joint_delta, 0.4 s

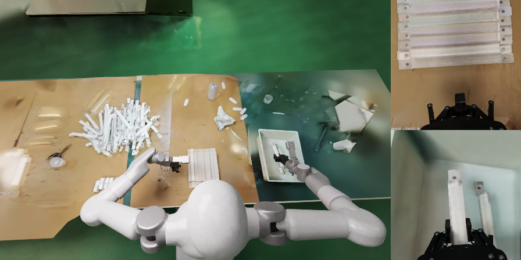R joints 19 96 -70 -94 89 1 6, 355 -519 83, 61 5 -79, 9 -100 0, 23. L joints -44 62 70 -109 -15 31 -54, 319 153 93, 0 -43 -90, -100 1 0, 0. Camera 69 56 1231, 41 -2 -91, -6 -100 0

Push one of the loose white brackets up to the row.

R490452490543483481497487
